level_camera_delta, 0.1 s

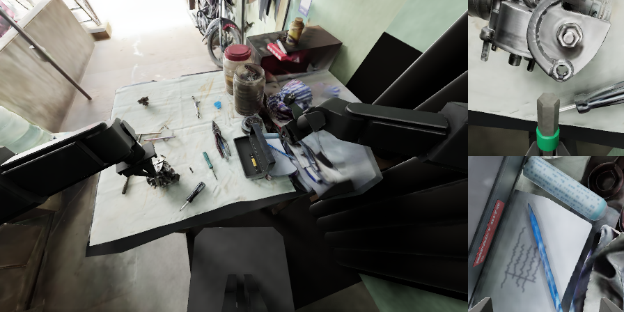R 193 428 340, -25 91 34, 81 0 58, 56. L -263 438 186, 14 97 -18, 85 -3 52, 8. Base. Camera 580, -1 87 50, 100 1 0

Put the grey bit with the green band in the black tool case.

R500500500500500500501 L514494511502502499492 B500500499
